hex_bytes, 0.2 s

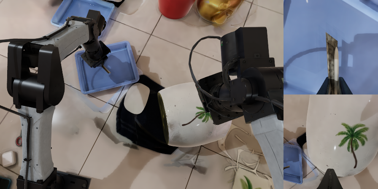R 167 447 128, 1 97 23, 34 21 -92, 0. L -178 708 366, 1 100 1, 72 -1 69, 11. Camera 773, 0 95 30, 100 0 0

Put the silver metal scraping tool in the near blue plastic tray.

800800800800800800FFF7FB7F68968087FB7FFFFF
